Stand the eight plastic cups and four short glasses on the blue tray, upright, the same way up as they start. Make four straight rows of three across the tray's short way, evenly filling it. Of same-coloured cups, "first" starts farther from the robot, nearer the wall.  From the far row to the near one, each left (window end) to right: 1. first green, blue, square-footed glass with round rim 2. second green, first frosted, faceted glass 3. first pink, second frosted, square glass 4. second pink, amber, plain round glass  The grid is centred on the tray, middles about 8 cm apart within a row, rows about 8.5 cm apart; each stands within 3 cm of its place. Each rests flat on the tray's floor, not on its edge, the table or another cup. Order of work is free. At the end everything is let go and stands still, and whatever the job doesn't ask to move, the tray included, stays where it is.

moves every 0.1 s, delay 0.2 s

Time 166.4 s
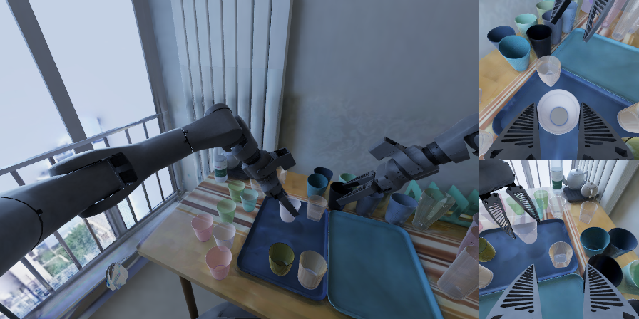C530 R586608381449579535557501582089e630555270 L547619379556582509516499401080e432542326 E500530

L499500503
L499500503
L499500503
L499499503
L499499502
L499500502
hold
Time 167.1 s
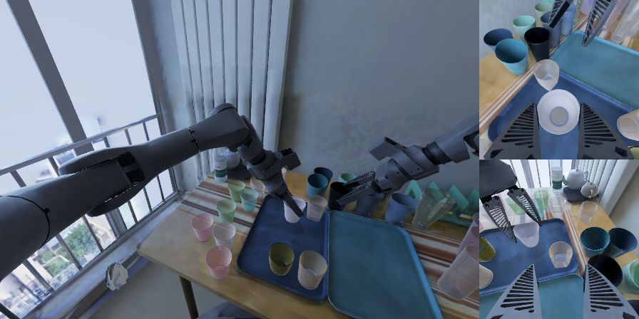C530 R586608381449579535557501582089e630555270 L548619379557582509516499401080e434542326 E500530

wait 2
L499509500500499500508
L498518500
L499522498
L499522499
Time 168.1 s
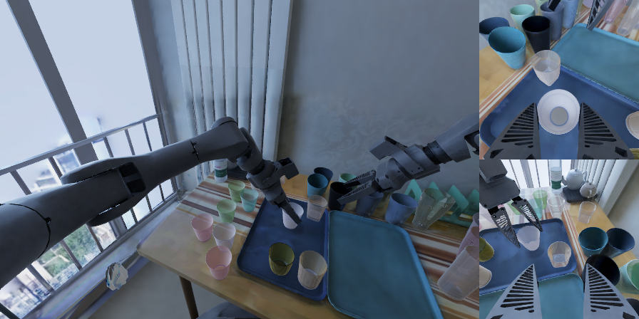C530 R587608381449579535557500582089e629556270 L548628379556582509517500401080e434546325 E500530

L500502500500500500514
L500502499500500500514
R496500508501501500516 L499492498500500500510e496491501
R492500515501503500516 L498482497e494487502
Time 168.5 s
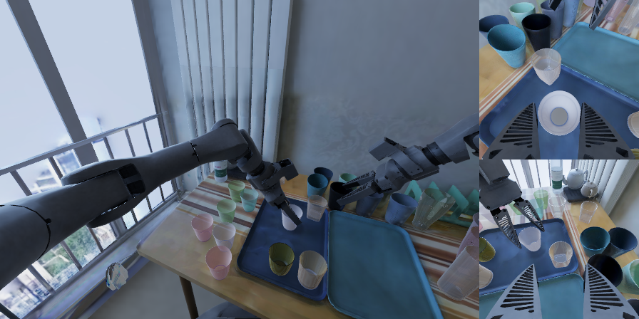C530 R587608381449579535557501582089e628558272 L548629379556582510517500402091e434546325 E500530

R482498530501506501509 L483473492500497501500
R476496542502508501500 L471472482500495501500
R469491552503510502500 L462485474499494503500
R468490554504511503500 L459497471498493504500e467507485
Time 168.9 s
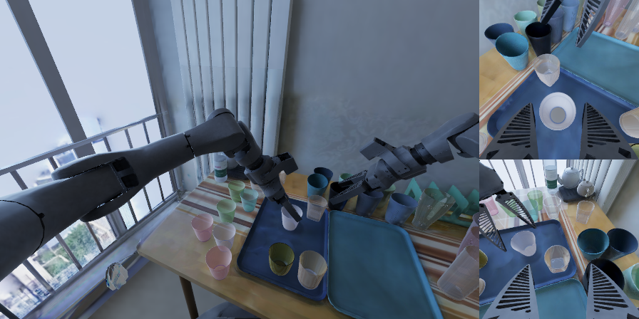C530 R581611390452579538563501578103e624562279 L543619376556582512521501402093e428544324 E500530

R467491554504513503500 L462503471498493503500e467493487
R467494552503514503500 L464502477499493503500
R465496551503514503500 L461499481500492504500
R465497550503513503500 L459499478499491504500
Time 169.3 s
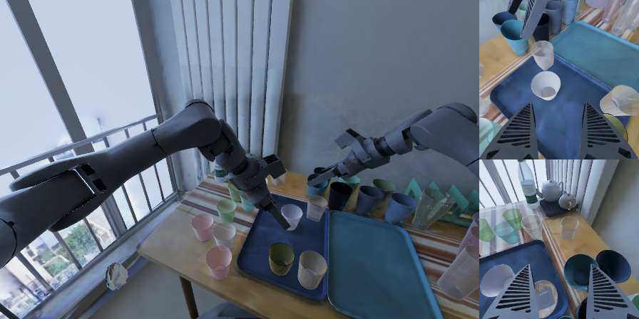C530 R570609411458575550576499565103e611568293 L529618365551585515530499405093e416544319 E500530

R463498549502512503500 L453500475499490504500
R463498549502512503500 L450501472499489505500
R463500549502510503500 L447503468498489505500e462476470
R463503548502509502500 L447502467498488504500e460468465
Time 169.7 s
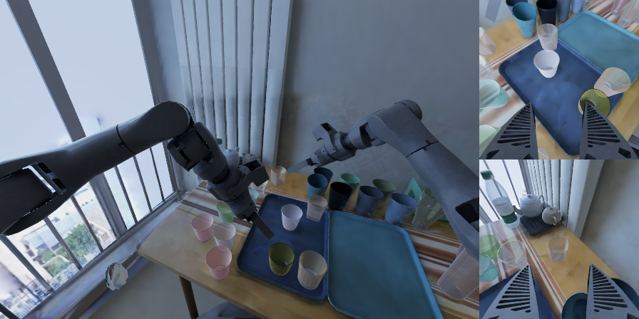C530 R559609431467572560587499549103e592571306 L513617354544588521542500409093e403538311 E500530

R469509541502505501500 L446496472499489503500
R472515531e475487515 L448497472499490503500
R488518518e490494506 L460500477499493502500
R498515508 L472501482499496501500
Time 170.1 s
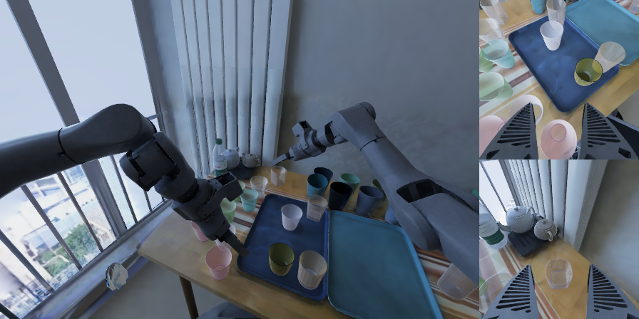C530 R547615446470571564590500543103e576570314 L493618341537590524554500416093e390530298 E500530

R499510502 L486501490
R499506500 L494501497
hold
hold
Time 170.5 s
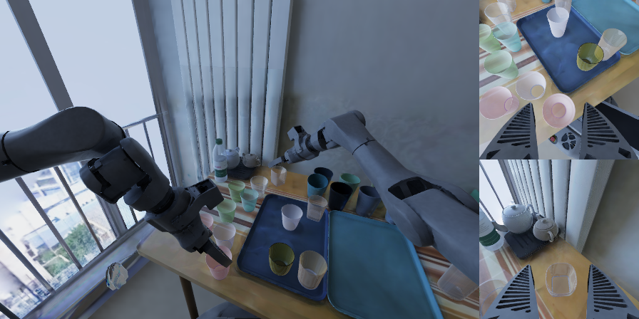C530 R546618448470570564591500542103e575569315 L486618337535591524557500418093e385526289 E500530

hold
hold
hold
hold
hold
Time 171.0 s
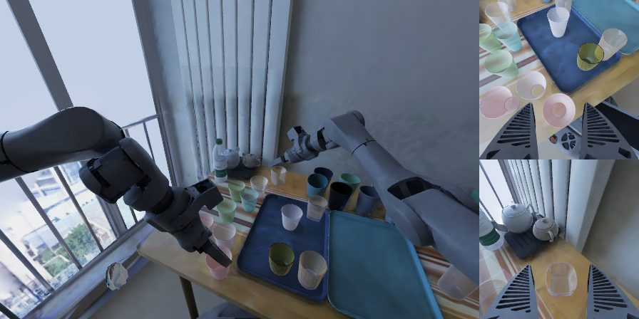C530 R546618448470570564591500542103e574570315 L486618337535591524557500418093e385527289 E500530

R502512499 L501512500
R503523498 L501523500
R503530497 L501528496
R503528498 L502527494
R501520499 L502520495
R500513499 L502513495
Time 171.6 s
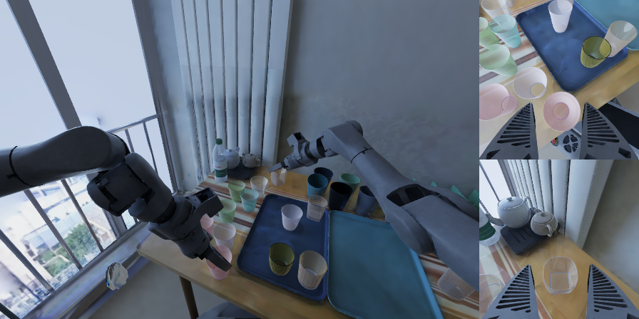C530 R547627448470570565591500542103e574572313 L485627338535590525557501418093e385530288 E500530

R500507499500501500495 L502506497
R500504499499501500495 L501503498
R499501499499500501490 L501501499499500500495
R500500500500500501490 L501501499499500500495
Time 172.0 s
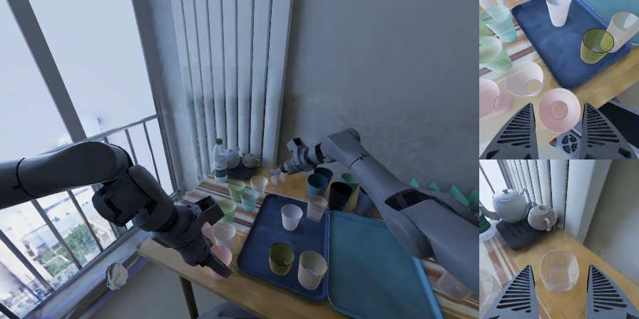C530 R547631448471571565591500542098e574574312 L486630337535590524557500418093e385532288 E500530

R499499500500500500490 L500501499500500500490
R500499500500500500490 L500501499500500500490
R501499500500500500490 L500501499500500500490
R500499500500500500490 L500500500500500500490
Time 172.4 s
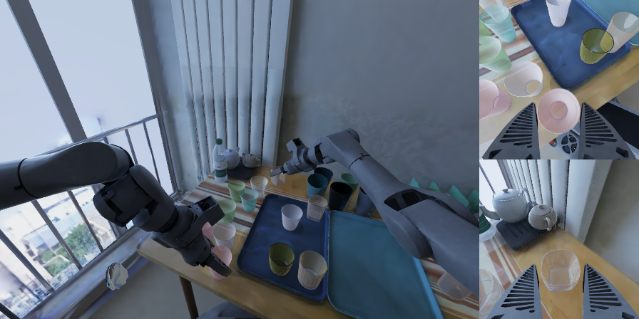C530 R547631448471571564591500542081e573574312 L486630337535591524557500418080e385532289 E500530

R500499500500500500490 L500500500500500500495
R500500500500500500490 L500500500500500500495
R500499500500500500490 L500500500500500500495
R500500500500500500495 L500500500500500500505
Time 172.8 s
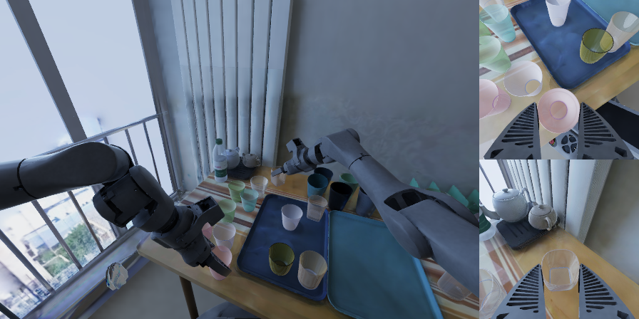C530 R547631448471571564591500542068e573574312 L486630337535591524557500418079e385532288 E500530

R500500500500500500495
R500491500500500500495 L500495500
R500482500500500500505 L500490500
R500462497500494500500 L500481501500503500500
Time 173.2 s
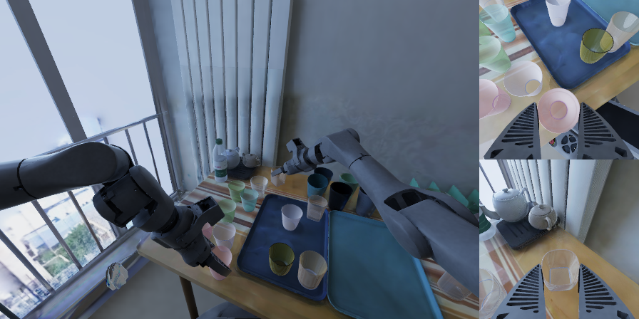C530 R547630447471571564591500542067e574572313 L486630337535591524557500418079e385531289 E500530

R500448493500489501500 L499474501500506501500
R506443481501486500500 L500470501500510501500
R508448468501483499500 L502468502501513500500e500480502
R510466453501480499500 L501473504501513500500e501482502
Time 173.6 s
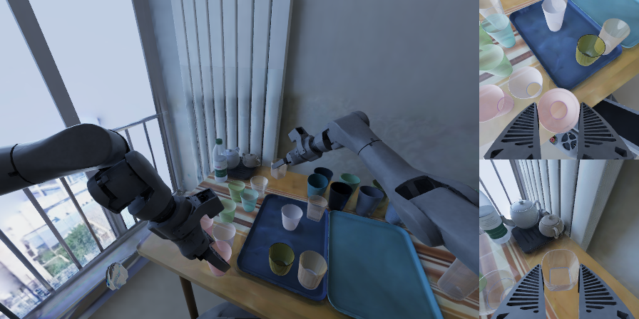C530 R546613443461571559584501554067e583568313 L486621336537591520551499414079e385528289 E500530

R513479445501479499500 L501475506501512500500
R514495438500477499500 L503479505501511500500
R513502436500476499500 L505482503501511500500
R512504436500475499500 L508485503500511501500e505486510
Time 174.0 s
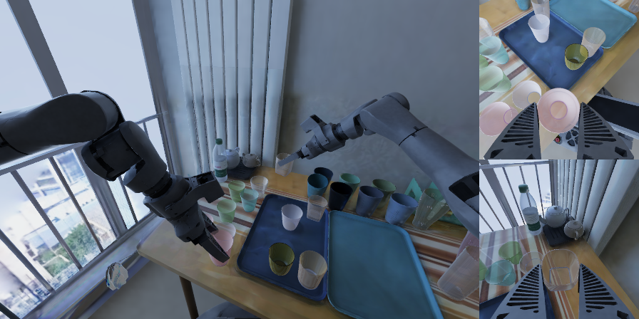C530 R548602422445570545564501577067e601564307 L487612337540590514535499406079e386522291 E500530

R510505435500474499500 L510486504500511501500e507483513
R510504435500475499500 L516482512502512499500
R510504435500475500500e527485476 L519487511502514499500
R509504438500477500500e527479477 L524494510501516499500
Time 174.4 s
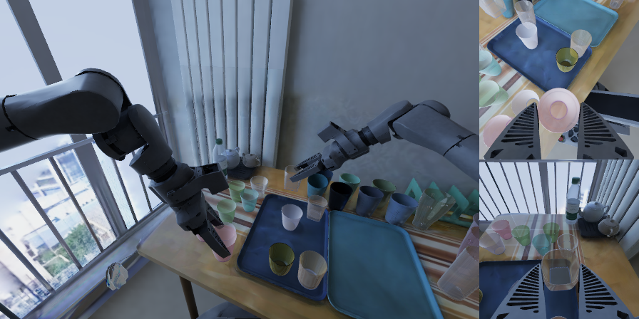C530 R551602396433570523533500594067e615561296 L491607338541591507519499402079e389519296 E500530

R513497446501480499500 L529497511501518499500
R510495451501482499500 L534500513500518499500e527488532
R510490458503485500500 L536503515501519500500e532489534
R509490463504487501500 L532506517502513499500
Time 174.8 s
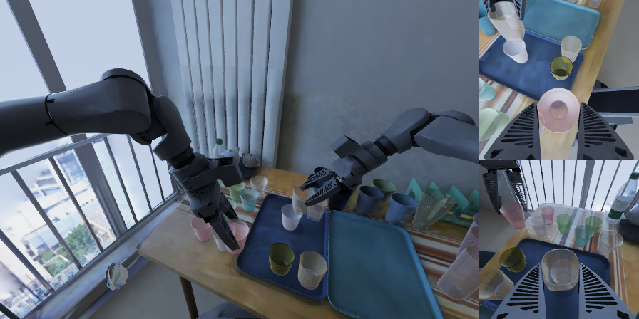C530 R553607370429571499503504600067e624553287 L500609341542591496496498400079e396518305 E500530

R508499459503488501500 L528512511501508499500
R506513470503491500500 L517519506500504500500
R503530478502494500500 L510522502
R501537487500497500500 L505518501
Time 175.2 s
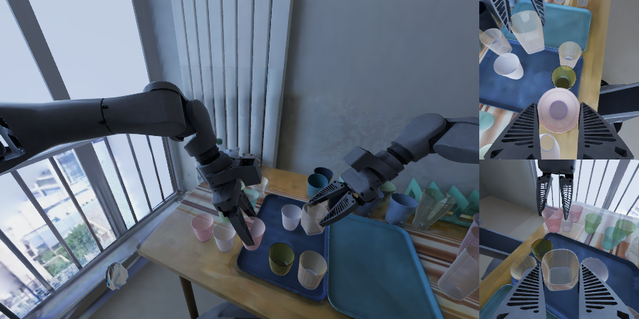C530 R556608355430571490486500599067e630545280 L510613347541591493483500402079e404518314 E500530

R501532493 L502514500
R499518498 L501507500
R499507498 L501502500
R499502499
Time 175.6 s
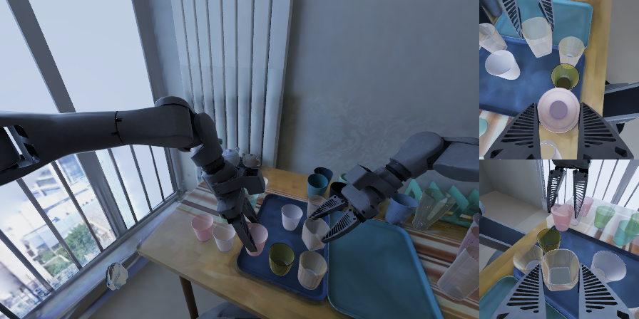C530 R556619351430571489484500599067e630547278 L511619346541591492482500402079e406520315 E500530

R499502500
R499502500
R499502500
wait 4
R502509500500500500508 L499510501500500500508
R503517500 L498519500
R502520499 L499522498
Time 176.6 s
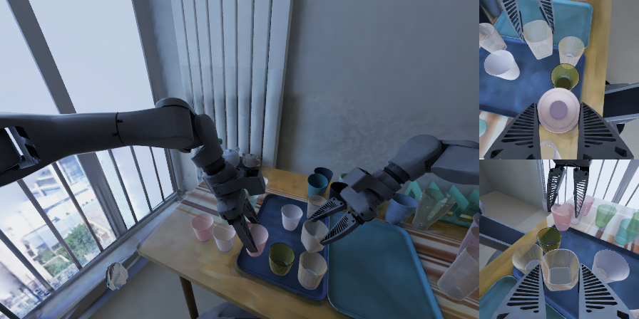C530 R556620352430571489484500599067e629548278 L511620347541591493482500402079e406522316 E500530

R500518499 L499520498
R499513500 L499515499
R499508500 L500510498
R500504500 L500505499
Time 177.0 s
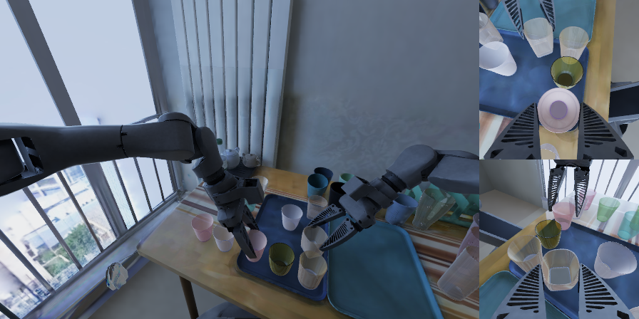C530 R557627351430571488484500599067e629550279 L511628347541591493482500402079e406525316 E500530

R500502499 L500503499
R500501500500500500524 L500501499500500500515
R500501500500500500524 L500501499500500500515
R500490500500500500514e503490500 L500496498500500500510
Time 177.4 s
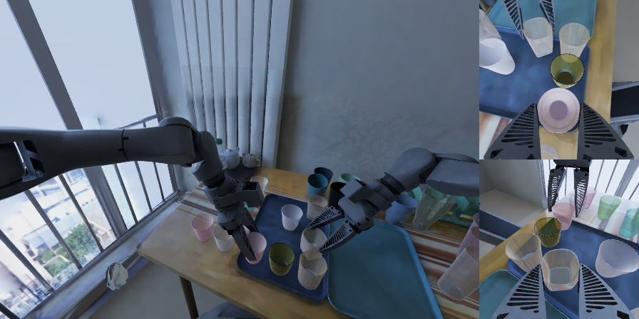C530 R557629352430571489484500599076e629550279 L511629347541591493483500402083e407525316 E500530

R500479500500501500500e505485497 L500490498
R492462516502507499500 L496483501499499499500
R486464521501513498500 L492479503499497499500
R473476533501521497500 L483480508500494498500
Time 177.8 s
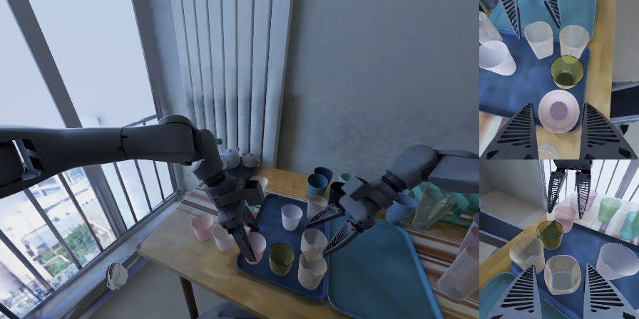C530 R556623352430571490487501599089e630547278 L511626347542591493483500402092e405524315 E500530

R464488542500527496500 L475483511499492498500
R461496542499530496500 L468488515499489497500
R461498541499530495500 L466490516499487495500
R464500534498528495500 L463495516500486495500e472505467
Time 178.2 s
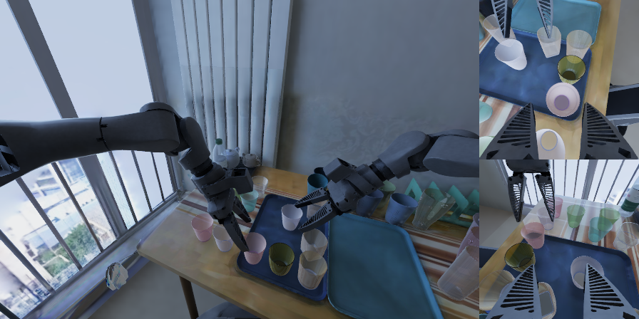C530 R542617369434574516523500597089e630544279 L503619352545589497493500400092e398522308 E500530

R466499529497525496500 L462499516500485495500
R470500526497522496500 L463504512499485495500
R471500526498519496500 L463503514499485495500
R470500527498519497500e467518540 L463501515500486496500
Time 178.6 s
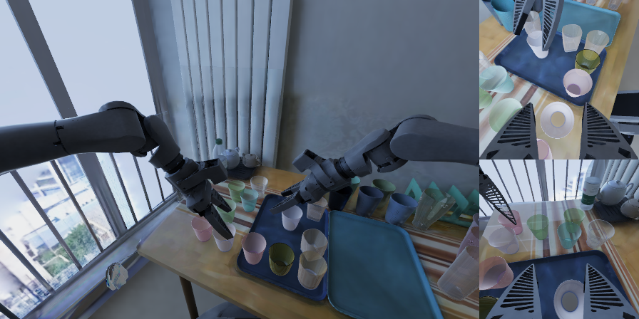C530 R530617383449578537559501581089e624545291 L489617359551586507513501401092e389522297 E500530

R468499528498519498500e460520540 L463501516500487496500
R462507527496519498500 L468500514500490497500
R458504534497519498500 L473500512500493497500
R462501529499512500500 L482499508500495498500
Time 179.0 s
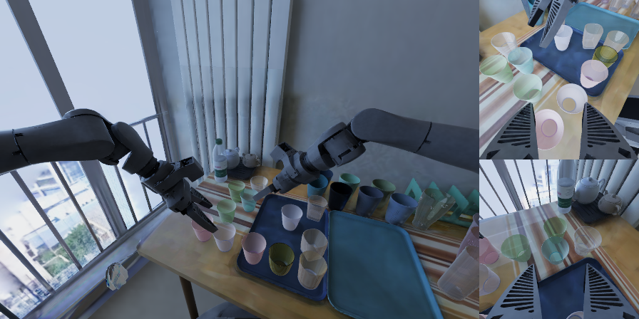C530 R519617395465581547580500560089e611550306 L475618365553583517530500404092e384522287 E500530

R471501520499506501500 L487500505500497499500
R486501510 L494500502
R493499504 L497500501
R498498500 L499500500
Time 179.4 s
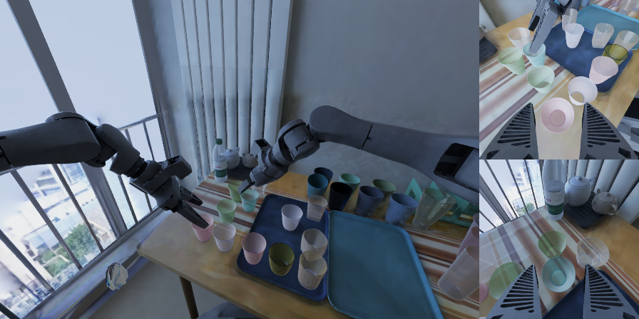C530 R509619404471582550587500549089e598553315 L470618368554582519534500406092e382521284 E500530

hold
hold
hold
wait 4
R500512501 L500511500
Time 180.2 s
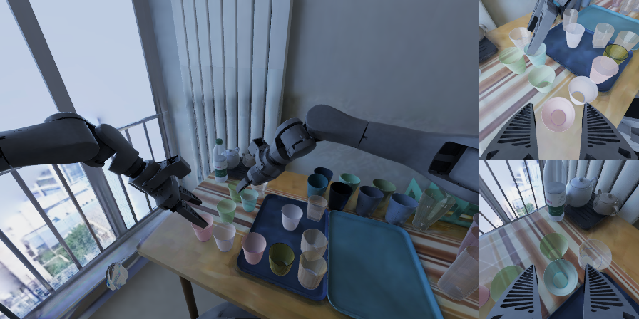C530 R508618404471582550587501549089e596554316 L470618368554582519534500406092e382522284 E500530

R500523502 L500523500
R500530500 L501528500
R499528498 L502526500
R499520498 L502518500
R499514498 L502511499
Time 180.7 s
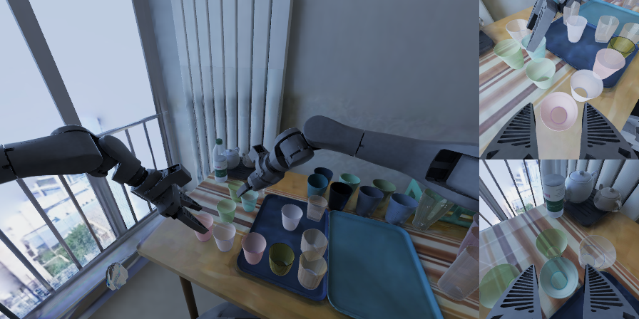C530 R509627405471582550587500549089e596556314 L469627369554582520534500406092e383524285 E500530

R499508499 L502505500500500499496
R499505499 L502503500
R499503499500500500495 L501502500500500500490
R499502499500500499495 L501501500500500500490
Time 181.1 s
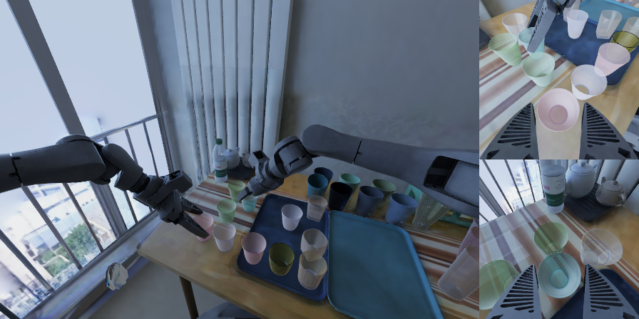C530 R509630405471582550587500549089e596558314 L469630368554582519534500406088e383525286 E500530

R499502499500500499490 L501500500500500500490
R498502499500499500490 L501500500500500500490
R500502500500500500490 L501500500500500500495
R501502500500500500490 L501500500500500500490
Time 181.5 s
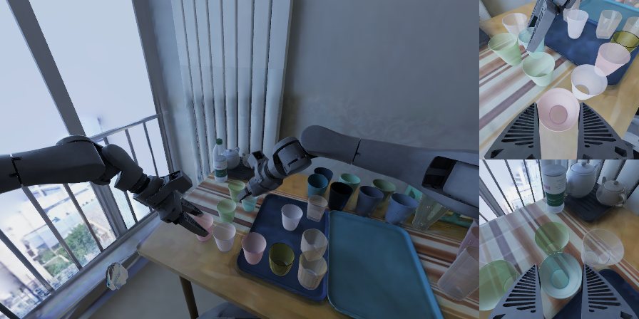C530 R508630405471582550587500549080e596558314 L469630368554582519534500406078e383525286 E500530

R502501500500500500495 L500500500500500500495
R502501500500500500495 L500500500500500500495
R501494500500500499495 L500489500500500500495
R501487500500500499505 L500477500500499500505
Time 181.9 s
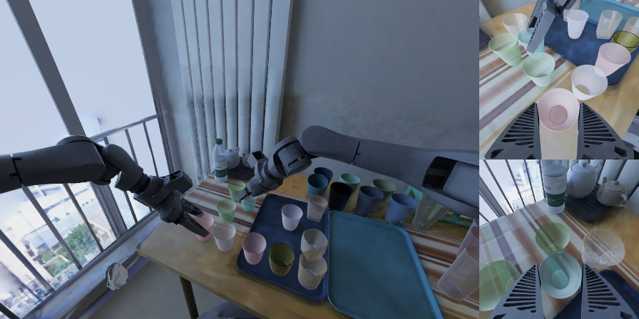C530 R508630405471582550587500549080e596558314 L470630368554582519534500406077e383525285 E500530

R504472500 L502454501500497500500
R507461501501501501500 L503439500500496500500
R520461502 L513440501501495500500
R530466501501502500500 L522447501501493500500e502492503
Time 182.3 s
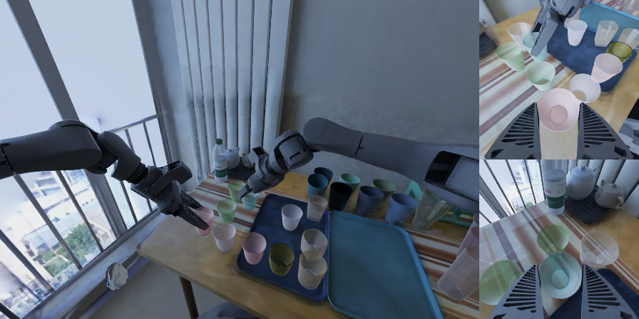C530 R510622404472582550587501549080e598555314 L471615368554582521537499407077e383521284 E500530

R543476500501503499500 L539468500500493500500e508504519
R549483499501503499500 L551495493498494501500
R551492497500503500500 L560504492498495501500
R551496497500503500500 L563501495500495500500
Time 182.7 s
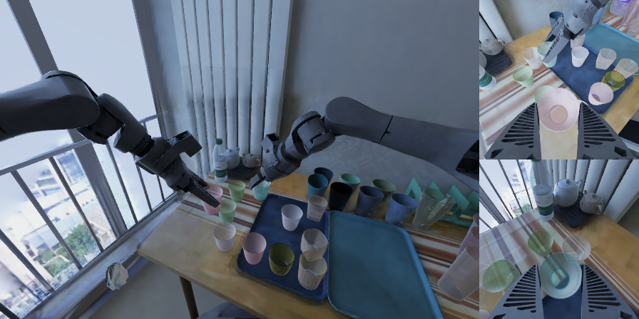C530 R524613403474582551589500546080e606550310 L484601369551582527548500412077e386520289 E500530

R553502497500503500500 L566507496500495500500
R553505496500503500500 L569512497500494500500
R546511496 L559525498500496499500e535513538
R538515497 L547533500e528517526
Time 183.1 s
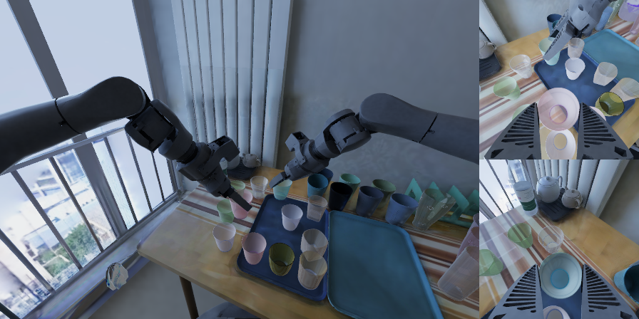C530 R544613402475582552590501543080e616548301 L508605368546583532556500417077e396526305 E500530

R522517497 L525531502
R510516499 L512529500
R501509500 L503517499
R499503499 L502506499
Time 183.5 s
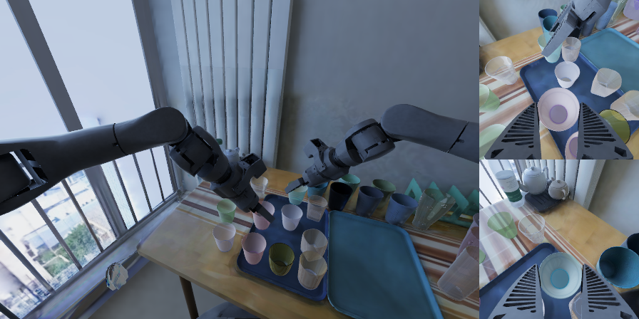C530 R554619401476582552591500542080e621548295 L519618368547582533556501417077e404532314 E500530

hold
L501499501
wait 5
R500509502500500500508 L499509500500499500508
R500518503 L499518500
R499523501 L499523497
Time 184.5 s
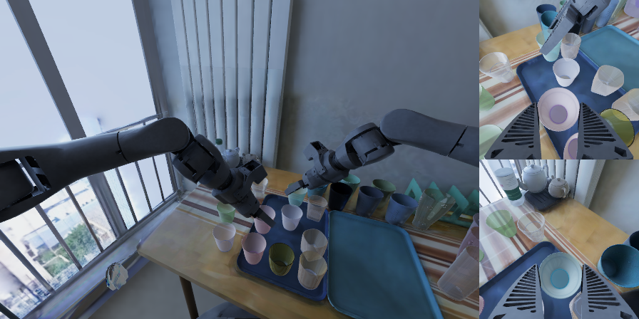C530 R554620401476582552591500542080e621549294 L520620368547582533557500418077e405535314 E500530

R498521500 L500521497
R498515499 L500516498
R499510499 L500511499
R499506500 L500505499
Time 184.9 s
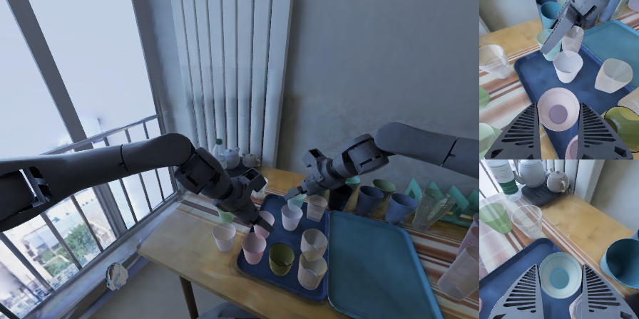C530 R554628402476582552591500542080e621552293 L520627368547582533557500418077e405538313 E500530

R499503500 L500503499
R499502500500500500514 L501502499500500500516
R499502500500500500511 L500502499500500500516
R497489501500499500506 L499489499500500500511
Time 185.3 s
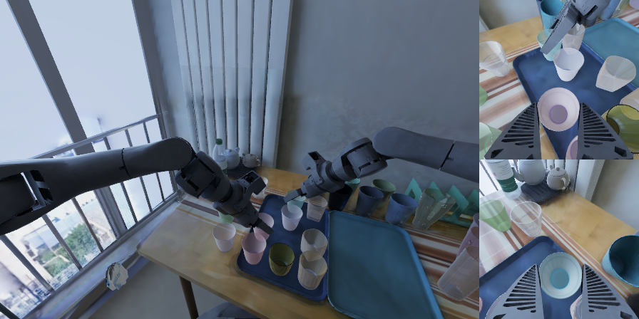C530 R554629402476582552591500542084e621552293 L520629368547582533557500418082e405539313 E500530

R495476503 L499476500
R480468515498492498500 L487471509500503500500
R465469525496486497500 L476473516500505501500
R452477533494482496514 L459484527501505501507
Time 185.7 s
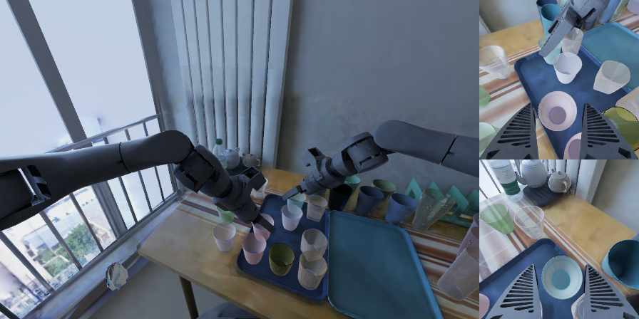C530 R552623403475583550589500545090e616550299 L519622367549581531555499417092e403535312 E500530

R447486535494479495514 L452493533501507501507
R445489534495480495509 L445500534500507501505
R446489534496482496500 L445499535500506500500
R454487530498487498500 L457497529500504500500
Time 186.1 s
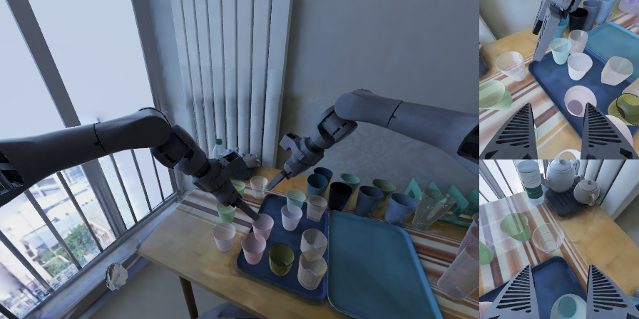C530 R535620415469589534574500567103e597543318 L502619378551582526546500411099e398529308 E500530

R463487525500492499500 L470496523
R479492514500496499500 L486496512
R490495505 L494497505
R497497502 L499499501
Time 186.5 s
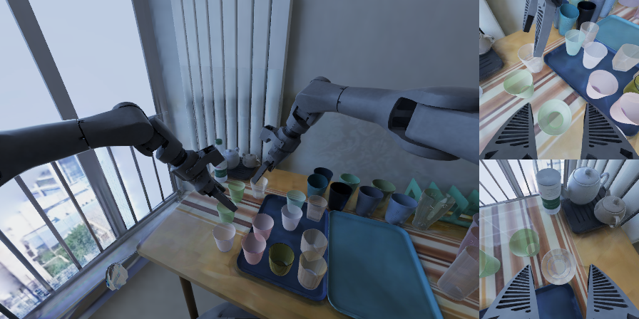C530 R521618424468591527565500576103e578536327 L490618387552582524543500410099e395525305 E500530

R499498501
R500498501
R500498501
hold
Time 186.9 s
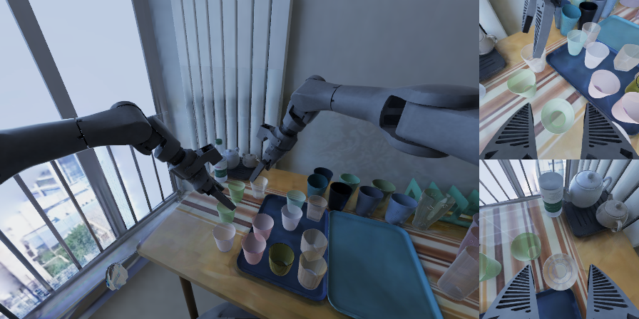C530 R521617424468591527565500576103e575536327 L489618387552582524543500410099e395525305 E500530

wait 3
R500512500 L500512501
R499523500 L500523501
R500530499 L500528500
R500529499 L501527499
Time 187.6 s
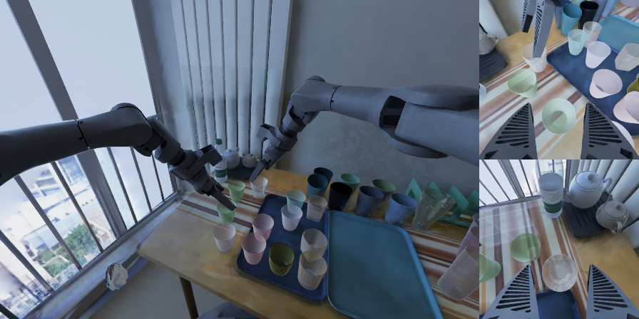C530 R520620424467590527565500576103e575537327 L489621388552582525543500410099e395526305 E500530

R501521499 L501520499
R500515499 L501513498
R501508500500501500495 L501507499500501500495
R501505500500501500495 L501504499500501500495
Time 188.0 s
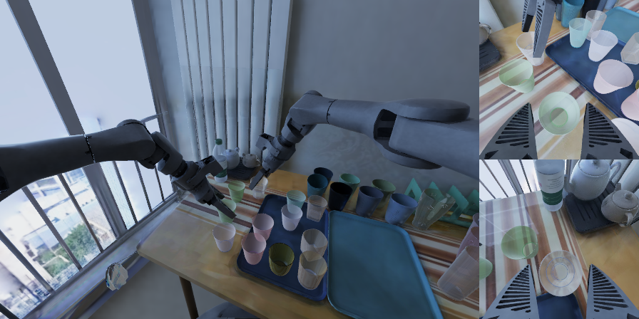C530 R520628424467590527564500576103e574541327 L489629388552582524543500410099e396529306 E500530

R500503499500500500490 L501502499500501500490
R499502499500500500490 L501502499500500500490
R500501499500500500490 L501502499500500500490
R500501499500500501490 L501500499500500500490
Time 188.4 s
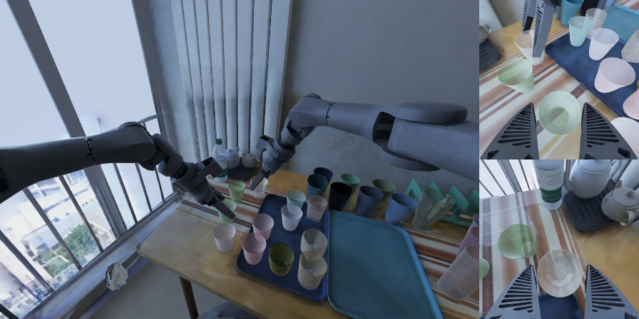C530 R521629424468591528565500576089e574542327 L489630388552582524542500409084e396530306 E500530

R500500500500500501490 L501499499500500500490
R500500500500500500490 L501500499500500500495
R500500500500500500495 L500500499500500500495
R500500500500500500495 L500500499499500499495
